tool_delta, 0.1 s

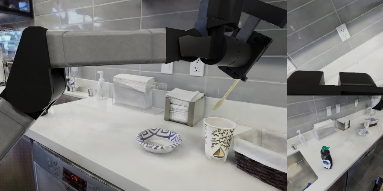R 258 39 473, 78 6 62, 53 46 -71, 1. Camera 304, 1 22 98, 100 -2 0

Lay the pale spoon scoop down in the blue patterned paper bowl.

R503487487488499509499
